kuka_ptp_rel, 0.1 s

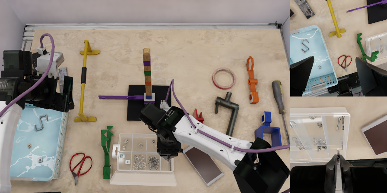R joints 50 103 74 -61 2 51, 175 -60 69, 1 -2 -100, -2 -100 2, 5. L joints 2 84 86 -66 14 13, 312 282 224, 43 -23 -87, -28 -95 12, 89. Camera -7 1 983, 40 2 -92, 0 -100 -2

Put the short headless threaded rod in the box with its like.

R: PTP_REL {A1 -0.15, A2 0.04, A3 0.03, A4 0.04, A5 -0.04, A6 -0.13}
R: GRIP(0.0)
